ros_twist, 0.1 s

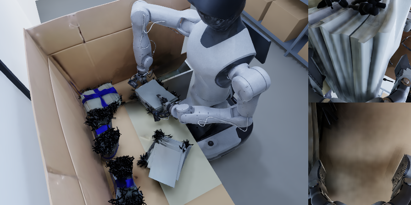R 317 -312 17, 24 11 -96, 41 -91 -1, 116. L 264 -85 66, 25 -80 -54, 2 -56 83, 121. Camera 597 528 1186, -23 -48 -85, -90 43 0

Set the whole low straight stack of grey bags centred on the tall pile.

right_twist: {linear: {x: -0.003, y: 0.006, z: 0.018}, angular: {x: 0.02, y: -0.02, z: -0.03}}
right_gripper: {position: 0.121}
left_twist: {linear: {x: 0.003, y: 0.006, z: 0.016}, angular: {x: -0.01, y: -0.03, z: -0.04}}
left_gripper: {position: 0.121}
